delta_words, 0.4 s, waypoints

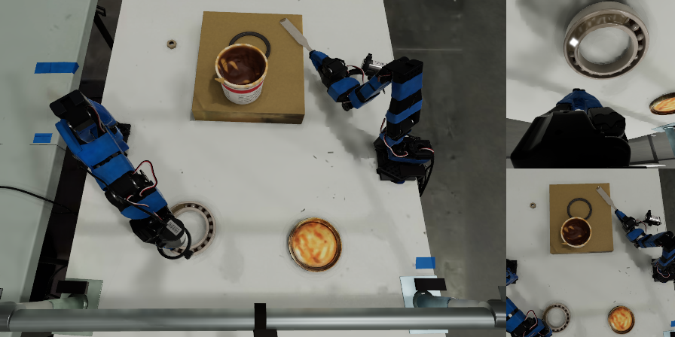R 160 591 511, -55 5 84, 3 100 -5, 3. L -136 578 69, 31 86 -41, 81 -1 59, 0. Camera 660, 1 94 34, 100 -1 0

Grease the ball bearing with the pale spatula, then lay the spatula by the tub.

R up 20 close 3 L right 0 tipright 1
